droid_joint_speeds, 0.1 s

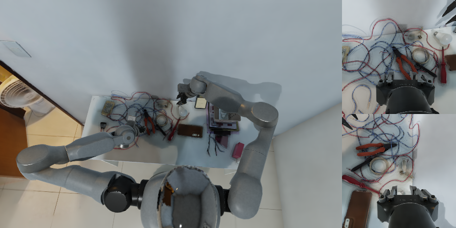R joints 25 71 -78 74 45 -33 -45, 566 34 133, 10 37 -92, 99 5 13, 36. L joints 128 11 -63 -134 -120 22 -48, 380 248 127, 46 -9 -88, -17 -99 1, 47. Camera 26 38 1255, 37 2 -93, 7 -100 0

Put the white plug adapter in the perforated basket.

[-0.29, 0.36, 0.06, -0.48, 0.05, 0.14, 0.11, 0.65, 0.00, 0.00, 0.00, 0.00, 0.00, 0.00, 0.00, 0.53]
